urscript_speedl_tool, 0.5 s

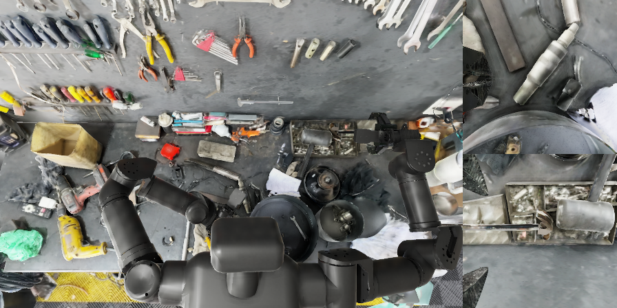R 534 1057 481, 1 88 48, 1 -48 88, 95. L 5 1253 174, 25 95 19, 78 -8 -62, 4. Camera 1273, -1 94 34, 100 1 0

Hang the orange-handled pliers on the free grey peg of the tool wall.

speedl(in_tool([0.000, 0.000, 0.000, 0.00, 0.00, 0.00]), a=5) # right
rq_move(0) # right
speedl(in_tool([-0.017, 0.014, -0.041, 0.01, 0.01, -0.02]), a=5) # left
rq_move(184) # left
